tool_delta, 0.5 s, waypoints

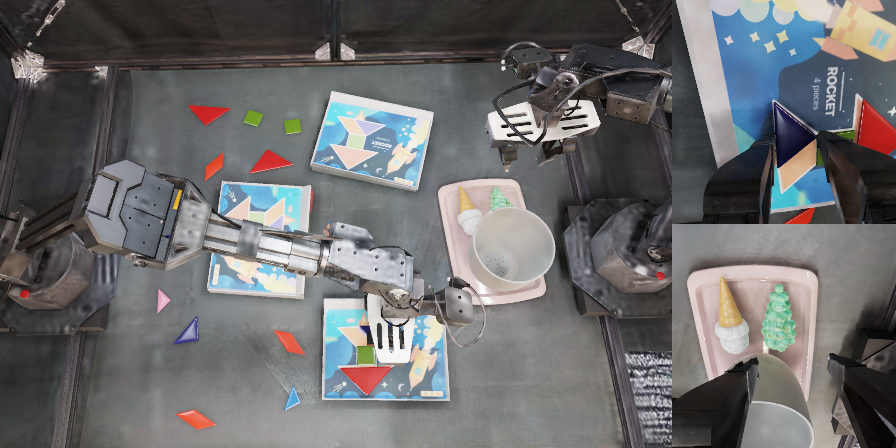R 294 774 414, 2 100 -2, 99 -2 12, 45. L 71 878 167, -2 99 -12, 1 -12 -99, 28. Camera 918, 0 93 37, 100 0 0

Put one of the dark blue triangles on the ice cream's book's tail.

R500500500500500500501 L500500500500500500515
